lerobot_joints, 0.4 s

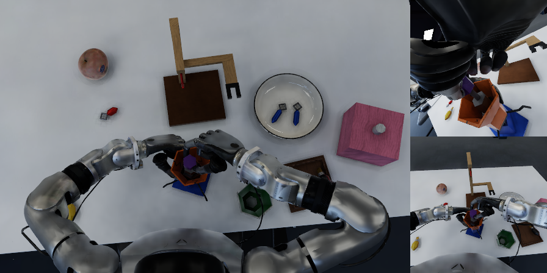R joints -75 -80 87 -43 42 17 -3, 220 -11 184, -33 63 -71, -87 -49 -3, 25, tips -12 -77 136, -11 -115 134, 0 -77 86, 15 -79 83, 27 -83 74. L joints -43 48 -77 10 -21 -28 -17, 223 2 89, -65 -57 -50, 67 -74 -1, 53, tips -4 65 135, -6 132 132, 6 81 79, 21 84 75, 35 84 71. Camera 69 -38 956, 26 0 -97, -1 -100 0
{"right_j1.pos": -75.3, "right_j2.pos": -80.2, "right_j3.pos": 87.0, "right_j4.pos": -42.9, "right_j5.pos": 42.0, "right_j6.pos": 16.8, "right_j7.pos": -2.7, "right_grip.pos": 28, "right_thumb_x.pos": -11.9, "right_thumb_y.pos": -77.2, "right_thumb_z.pos": 136.1, "right_index_x.pos": -11.4, "right_index_y.pos": -114.6, "right_index_z.pos": 134.3, "right_middle_x.pos": 0.3, "right_middle_y.pos": -76.6, "right_middle_z.pos": 86.0, "right_ring_x.pos": 15.1, "right_ring_y.pos": -79.3, "right_ring_z.pos": 82.6, "right_little_x.pos": 27.1, "right_little_y.pos": -83.1, "right_little_z.pos": 73.8, "left_j1.pos": -42.8, "left_j2.pos": 47.5, "left_j3.pos": -76.7, "left_j4.pos": 10.5, "left_j5.pos": -21.1, "left_j6.pos": -28.5, "left_j7.pos": -16.7, "left_grip.pos": 59, "left_thumb_x.pos": -4.1, "left_thumb_y.pos": 65.0, "left_thumb_z.pos": 135.5, "left_index_x.pos": -6.2, "left_index_y.pos": 132.2, "left_index_z.pos": 132.1, "left_middle_x.pos": 6.2, "left_middle_y.pos": 80.6, "left_middle_z.pos": 79.4, "left_ring_x.pos": 20.6, "left_ring_y.pos": 83.5, "left_ring_z.pos": 75.4, "left_little_x.pos": 35.4, "left_little_y.pos": 83.9, "left_little_z.pos": 70.8}

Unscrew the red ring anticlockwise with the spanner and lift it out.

{"right_j1.pos": -74.5, "right_j2.pos": -79.9, "right_j3.pos": 87.8, "right_j4.pos": -43.3, "right_j5.pos": 41.0, "right_j6.pos": 17.4, "right_j7.pos": -4.0, "right_grip.pos": 17, "right_thumb_x.pos": -12.0, "right_thumb_y.pos": -76.9, "right_thumb_z.pos": 136.2, "right_index_x.pos": -11.4, "right_index_y.pos": -114.5, "right_index_z.pos": 134.3, "right_middle_x.pos": 0.3, "right_middle_y.pos": -76.6, "right_middle_z.pos": 86.0, "right_ring_x.pos": 15.1, "right_ring_y.pos": -79.3, "right_ring_z.pos": 82.6, "right_little_x.pos": 27.1, "right_little_y.pos": -83.1, "right_little_z.pos": 73.8, "left_j1.pos": -42.8, "left_j2.pos": 47.5, "left_j3.pos": -76.7, "left_j4.pos": 10.5, "left_j5.pos": -21.1, "left_j6.pos": -28.4, "left_j7.pos": -16.6, "left_grip.pos": 48, "left_thumb_x.pos": -4.2, "left_thumb_y.pos": 64.9, "left_thumb_z.pos": 135.5, "left_index_x.pos": -6.2, "left_index_y.pos": 132.1, "left_index_z.pos": 132.1, "left_middle_x.pos": 6.1, "left_middle_y.pos": 80.7, "left_middle_z.pos": 79.2, "left_ring_x.pos": 20.6, "left_ring_y.pos": 83.5, "left_ring_z.pos": 75.5, "left_little_x.pos": 35.4, "left_little_y.pos": 83.9, "left_little_z.pos": 70.8}
